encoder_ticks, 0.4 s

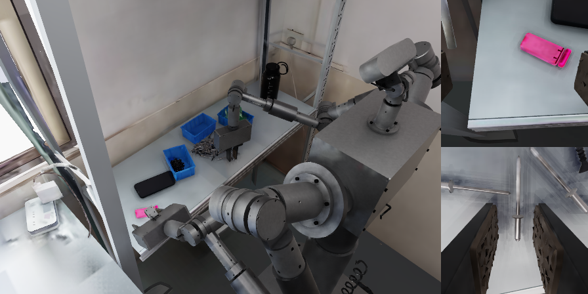R joints 152 -115 -89 -56 8 106 50, 463 -19 17, 1 1 -100, -23 -97 -1, 21. L joints 117 122 -81 -137 11 56 -3, 367 449 120, 78 1 -62, 2 -100 0, 78. Camera -216 677 977, 54 -50 -68, -68 -73 0
3780,738,1035,1409,2142,3259,2615,21,3383,3434,1121,493,2175,2685,2010,78

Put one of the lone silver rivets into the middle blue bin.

3777,737,1033,1414,2142,3251,2614,20,3383,3434,1121,493,2175,2685,2010,78
